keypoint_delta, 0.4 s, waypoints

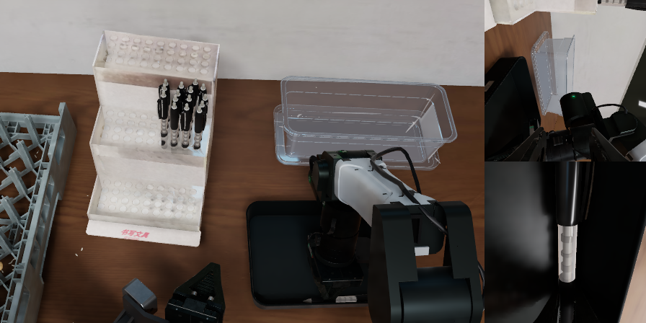R 215 853 300, 3 91 -41, 8 -41 -91, 8. L 25 712 270, 29 18 94, -1 -98 19, 28. Camera 879, 8 84 54, 100 -9 0

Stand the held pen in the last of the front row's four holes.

R501477502497501508496511522 L500500500500504499500496501
